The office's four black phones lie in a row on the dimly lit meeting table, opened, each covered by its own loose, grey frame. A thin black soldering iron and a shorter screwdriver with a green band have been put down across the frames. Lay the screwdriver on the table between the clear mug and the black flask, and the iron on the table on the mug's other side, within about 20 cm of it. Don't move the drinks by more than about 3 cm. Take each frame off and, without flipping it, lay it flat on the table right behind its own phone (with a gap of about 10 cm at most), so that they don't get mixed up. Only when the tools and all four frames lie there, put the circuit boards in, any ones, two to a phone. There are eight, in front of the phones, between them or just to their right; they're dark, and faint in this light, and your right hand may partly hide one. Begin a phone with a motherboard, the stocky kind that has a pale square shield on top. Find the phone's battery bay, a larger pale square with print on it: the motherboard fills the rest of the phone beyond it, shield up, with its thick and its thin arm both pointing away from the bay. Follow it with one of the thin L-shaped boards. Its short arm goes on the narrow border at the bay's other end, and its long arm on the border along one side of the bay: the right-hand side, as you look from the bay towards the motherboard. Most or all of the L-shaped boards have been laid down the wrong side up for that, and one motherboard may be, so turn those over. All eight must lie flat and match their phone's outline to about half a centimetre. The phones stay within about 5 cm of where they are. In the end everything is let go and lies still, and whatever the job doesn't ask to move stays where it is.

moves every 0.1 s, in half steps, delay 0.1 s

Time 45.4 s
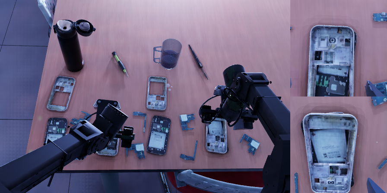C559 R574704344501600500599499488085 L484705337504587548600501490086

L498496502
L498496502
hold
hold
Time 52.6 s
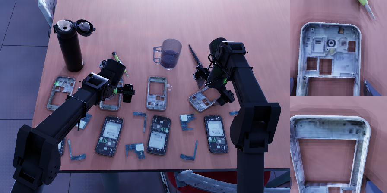C559 R570716380500600499558500418081 L484716380504587549600500492081

R500504500
hold
hold
hold
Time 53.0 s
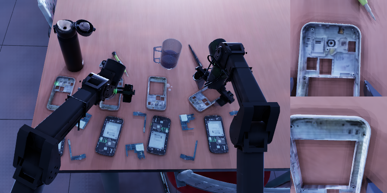C559 R570717380500600499558499418081 L484716380504587549600500492081

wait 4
R500488500 L500488500
R500476498 L500476500
R501462494 L498466498
R502456488 L499462494
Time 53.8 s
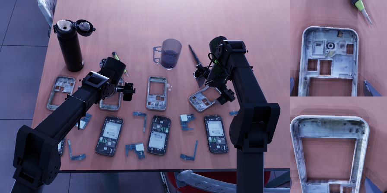C559 R570714380500600499558499418081 L484714381504587549600500492081

R485460472500492502500 L497458492
R471464458500484500500 L497452490
R451472455502476500493 L497466492
R441484454504470501493 L499478494
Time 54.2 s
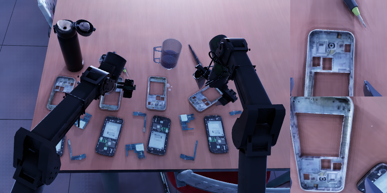C559 R567708374500600498562498421080 L484708380504587549600500492081

R449494459502472502495 L499490496
R450494461504472502494 L499492496
R447496457504470502494 L498492498
R447496455504470502500 L498490498
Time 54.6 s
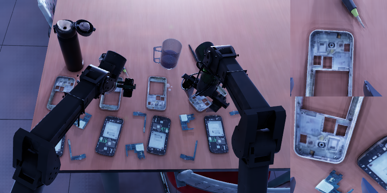C559 R557707365501600497575498433071 L484707380504587549600501492081

R443496456504470502494 L498492498
R443498454502470502494 L498494500
R445498457502470500500
R445498455502470500493
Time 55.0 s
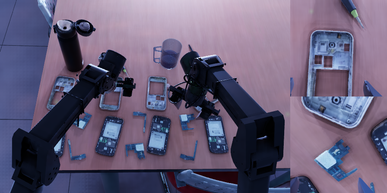C559 R547707356501600498586498448064 L484705380504587549600500492081

R446498453502470500494
R447498455502472502500
R447500455502470502494
R446500453502470502494
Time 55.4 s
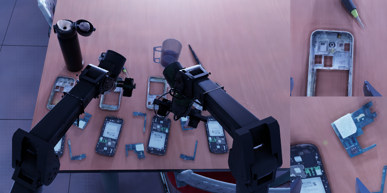C559 R537707346501600498594498465057 L484706380504587549600500492081

R445500455502470502500
R445500455502470502494
R446500453502470502494
R448500453502472500500
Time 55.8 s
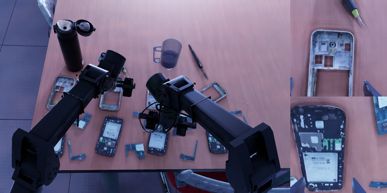C559 R527708337501600499599499483049 L484706380504587549600500492081

R451500457502474500494
R458500464500476500494
R466498469500480502500
R473498474500484502500
